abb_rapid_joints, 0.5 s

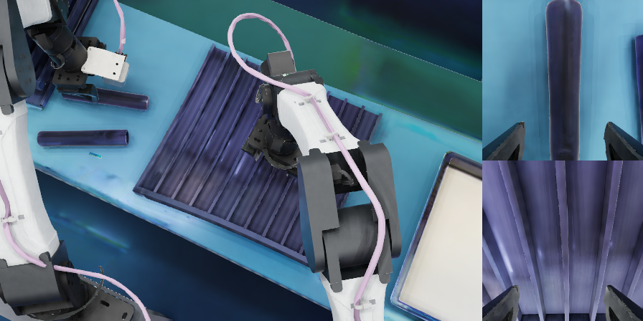R joints 35 151 112 -56 -5 38, 366 49 82, -12 3 -99, -5 -100 -2, 61. L joints 33 145 96 -46 11 109, 372 437 70, 4 -20 -98, -96 -26 1, 56. Camera 65 -25 959, 30 14 -94, 43 -90 0
T_ROB_R: MoveAbsJ [35.4,151.0,112.1,-55.9,-5.3,37.9], vmax, fine, tool0;
T_ROB_R: g_MoveTo 61.3;
T_ROB_L: MoveAbsJ [33.2,144.6,95.9,-45.5,11.2,108.5], vmax, fine, tool0;
T_ROB_L: g_MoveTo 56.1;

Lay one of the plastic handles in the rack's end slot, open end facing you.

T_ROB_R: MoveAbsJ [29.8,131.8,78.8,-37.2,-0.6,32.9], vmax, fine, tool0;
T_ROB_R: g_MoveTo 62.5;
T_ROB_L: MoveAbsJ [32.9,147.9,96.0,-42.4,10.9,108.6], vmax, fine, tool0;
T_ROB_L: g_MoveTo 56.2;
